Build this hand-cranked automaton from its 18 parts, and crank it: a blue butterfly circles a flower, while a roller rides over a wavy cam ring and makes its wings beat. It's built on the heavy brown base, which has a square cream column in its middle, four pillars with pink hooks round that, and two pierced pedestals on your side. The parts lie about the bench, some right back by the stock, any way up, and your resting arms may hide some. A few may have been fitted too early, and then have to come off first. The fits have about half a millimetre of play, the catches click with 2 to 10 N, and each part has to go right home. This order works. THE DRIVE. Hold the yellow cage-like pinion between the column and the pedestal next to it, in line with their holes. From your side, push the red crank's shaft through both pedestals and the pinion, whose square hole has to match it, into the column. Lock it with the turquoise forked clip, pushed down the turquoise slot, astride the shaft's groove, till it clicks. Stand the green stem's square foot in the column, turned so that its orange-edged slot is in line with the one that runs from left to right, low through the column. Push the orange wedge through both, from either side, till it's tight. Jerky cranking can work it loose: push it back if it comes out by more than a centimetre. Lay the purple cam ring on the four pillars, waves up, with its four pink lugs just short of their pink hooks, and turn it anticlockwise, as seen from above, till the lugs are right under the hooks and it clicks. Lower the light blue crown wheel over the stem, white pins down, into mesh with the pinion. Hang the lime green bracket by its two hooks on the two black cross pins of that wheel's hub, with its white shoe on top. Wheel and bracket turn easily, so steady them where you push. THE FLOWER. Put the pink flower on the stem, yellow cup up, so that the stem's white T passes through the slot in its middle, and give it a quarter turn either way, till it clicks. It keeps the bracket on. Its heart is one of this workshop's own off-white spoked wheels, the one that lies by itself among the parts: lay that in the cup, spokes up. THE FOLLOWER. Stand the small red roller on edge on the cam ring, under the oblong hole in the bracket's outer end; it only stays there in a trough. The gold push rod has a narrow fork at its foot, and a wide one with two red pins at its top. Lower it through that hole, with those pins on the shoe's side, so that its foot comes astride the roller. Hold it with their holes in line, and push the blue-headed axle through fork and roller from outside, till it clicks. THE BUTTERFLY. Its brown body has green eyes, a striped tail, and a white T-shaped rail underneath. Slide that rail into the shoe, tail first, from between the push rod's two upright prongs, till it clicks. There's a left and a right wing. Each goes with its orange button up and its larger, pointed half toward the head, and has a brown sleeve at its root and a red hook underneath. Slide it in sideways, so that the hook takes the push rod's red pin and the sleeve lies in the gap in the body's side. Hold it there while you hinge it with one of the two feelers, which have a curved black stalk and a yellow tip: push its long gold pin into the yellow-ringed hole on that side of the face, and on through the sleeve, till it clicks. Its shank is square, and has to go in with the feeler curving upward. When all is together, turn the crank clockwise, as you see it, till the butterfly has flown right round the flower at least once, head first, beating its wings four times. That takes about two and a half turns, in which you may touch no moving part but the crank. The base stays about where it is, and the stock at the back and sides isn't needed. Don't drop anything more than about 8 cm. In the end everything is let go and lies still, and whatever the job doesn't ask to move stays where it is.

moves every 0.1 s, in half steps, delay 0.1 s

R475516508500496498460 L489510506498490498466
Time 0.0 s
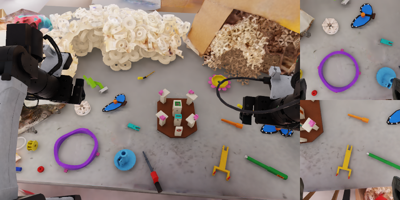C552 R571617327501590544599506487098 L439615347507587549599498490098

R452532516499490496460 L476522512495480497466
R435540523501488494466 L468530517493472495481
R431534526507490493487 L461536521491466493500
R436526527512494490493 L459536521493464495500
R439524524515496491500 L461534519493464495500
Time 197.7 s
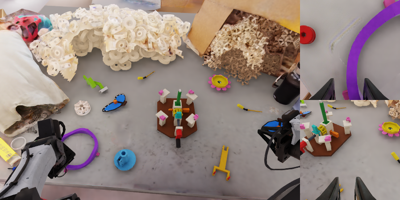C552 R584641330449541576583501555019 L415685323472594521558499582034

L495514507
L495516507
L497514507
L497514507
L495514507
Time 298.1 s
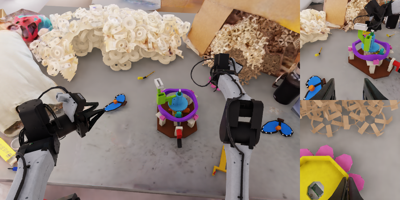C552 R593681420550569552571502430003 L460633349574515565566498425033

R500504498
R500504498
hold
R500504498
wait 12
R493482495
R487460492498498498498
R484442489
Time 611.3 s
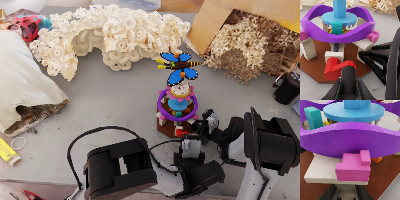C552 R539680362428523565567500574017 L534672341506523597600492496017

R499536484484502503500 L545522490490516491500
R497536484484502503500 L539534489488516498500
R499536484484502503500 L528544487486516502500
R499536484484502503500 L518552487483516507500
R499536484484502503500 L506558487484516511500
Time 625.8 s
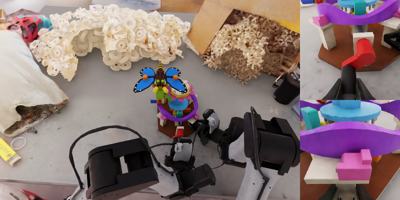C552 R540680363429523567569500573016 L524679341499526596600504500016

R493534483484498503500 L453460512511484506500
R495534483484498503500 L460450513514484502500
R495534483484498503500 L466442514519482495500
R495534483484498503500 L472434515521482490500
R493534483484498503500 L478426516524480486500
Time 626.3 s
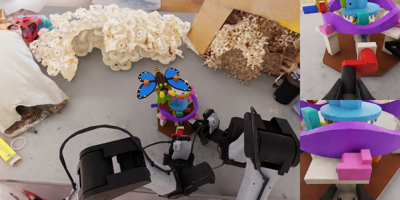C552 R540680363429523567569500573016 L523675341500526597600502500016

R493534483484498503500 L487418516525480482500
R493534483484498503500 L492410515526480475500
R495534483484498503500 L503408516526480473500
R495534483484498503500 L511400514527482467500
R493534483484498503500 L520398513527482465500
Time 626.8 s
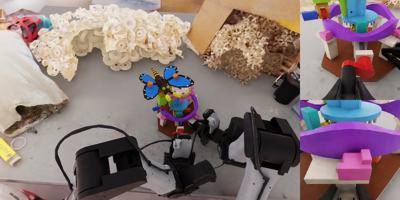C552 R540680363429523567569500573016 L524671341500524597600498500016

R493534483484498503500 L527400514524484462500
R495534483484498503500 L530408511522486464500
R495534483484498503500 L530416509521488466500
R495534483484498503500 L540420508518490464500
R493534483484498503500 L548422506518492463500
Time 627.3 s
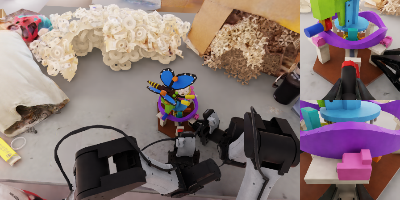C552 R540680363429523567569500573016 L528668341503523597600492499016

R493534483484498503500 L554428505516494463500
R495534483484498503500 L558432505514496463500
R495534483484498503500 L561440504512498465500
R493534483484498503500 L563448504509502468500
R495534483484498503500 L565460501507504470500
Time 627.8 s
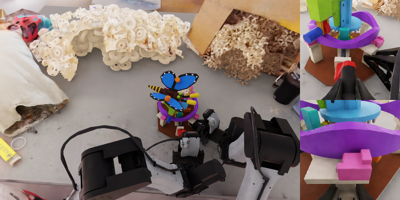C552 R540680363429523567569500573016 L532669341504523597600491499016

R495534483484498503500 L567472499504506473500
R494524487488498502500 L564486497500508476500
R494516491492496501500 L564498493497512480500
R495508493494496501500 L552504495495510485500
R495502495498496500500 L544512497494510489500
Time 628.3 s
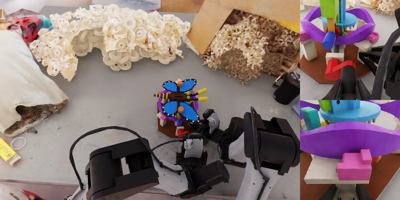C552 R540680363429523567569500573016 L535671341503523597600492498016

R495498497 L538514496495510493500
R495498497 L530514497495508495500
R495500497 L524516498495506497500
R495500497 L518518501496506501500
R495500497 L514520500496504503500
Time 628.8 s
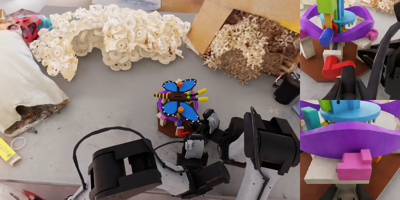C552 R540680363429523567569500573016 L535672341503523597600492498016

R495500497 L510520500497504505500
R495500497 L506522499497502507500
R495500497 L506522499497502507500
R495500497 L506522499497502507500
R495500497 L506520499497502505500
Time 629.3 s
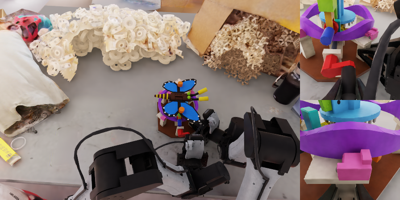C552 R540680363429523567569500573016 L535673341503523597600493498016

R495500497 L506520499497502505500
R495500497 L504518499495504505500
R495500497 L504514499497504505500
R495500497 L502510500496504503500
R495500497 L502510500
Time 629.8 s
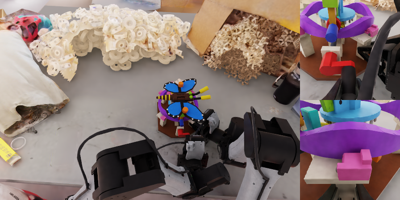C552 R540680363429523567569500573016 L536674341503523597600494498016

R495500497 L504508499
R495498497 L502508500
R495500497 L502506500
R495500497 L502506500
R495506495 L508510497496504499500
R494512491494496501500 L515514495493506495500
R494516489492498501500 L519524493491508495500
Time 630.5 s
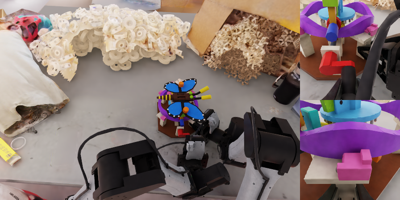C552 R540680363429523567569500573016 L536675341503523597600495498016

R494522487488498502500 L525528490487510496500
R493528485486498502500 L522542486484514499500
R495534483484498503500 L519558481478516504500
R495534483484498503500 L507568481477516508500
R495534483484498503500 L495578481476516514500
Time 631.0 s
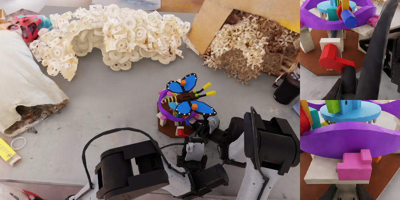C552 R540680363429523567569500573016 L535679341502524597600499498016

R493534483484498503500 L483580481475514518500
R493534483484498503500 L472584480473512523500
R495534483484498503500 L463580482474510525500
R493534483484498503500 L451580484474508527500
R493534483484498503500 L441574486476506528500
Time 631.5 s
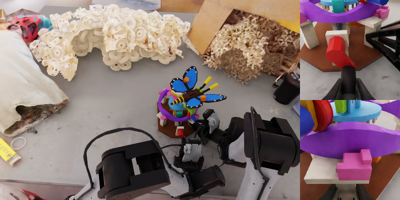C552 R540680363429523567569500573016 L531681341500525597600502499016

R495534483484498503500 L437564488479504530500
R495534483484498503500 L432554491481502530500
R493534483484498503500 L428544494483498529500
R493534483484498503500 L426530496487496529500
R495534483484498503500 L425518498492494526500
